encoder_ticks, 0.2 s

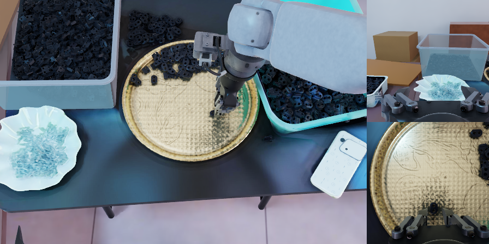R joints 35 55 -105 65 58 -26 -49, 569 -267 22, 4 16 -99, 94 -34 -2, 27. L joints 100 -76 -32 -129 -11 14 2, 416 194 144, 95 -18 -25, -18 -98 2, 90. Camera 165 -58 915, 40 -13 -90, -31 -95 0
2450,2671,859,2790,2705,1750,1490,27,3191,1178,1682,577,1918,2207,2069,90

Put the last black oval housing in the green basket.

2437,2678,859,2781,2708,1754,1495,27,3191,1178,1682,577,1918,2207,2069,90
